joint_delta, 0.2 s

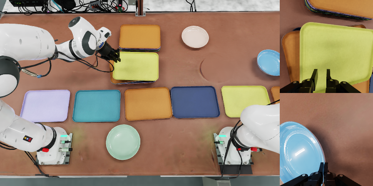R joints -44 39 -12 -95 37 114 -46, 447 -958 64, 23 43 -87, -42 -76 -49, 4. L joints -23 13 -12 -129 -39 149 -2, 467 157 139, 1 -44 -90, 2 -90 44, 21. Camera -102 10 1043, 36 1 -93, 0 -100 -1

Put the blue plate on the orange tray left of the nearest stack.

R503502498503499499501496 L500500500500500500500501
